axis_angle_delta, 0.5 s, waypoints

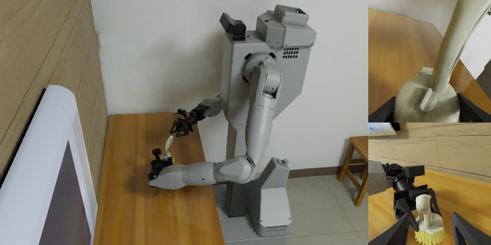R 411 51 223, 76 62 -18, 60 -78 -16, 48. L 468 125 105, -32 -92 -22, -92 25 29, 66. Camera 536 1577 1343, -10 -82 -56, -99 12 0

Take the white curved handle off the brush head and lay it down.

right position: -2.5 0.6 -3.4; rotation: -0.86 0.51 -0.08 11.4; gripper: 5.0
left position: 0.6 2.0 -3.6; rotation: 0.43 -0.88 -0.20 18.4; gripper: 2.5
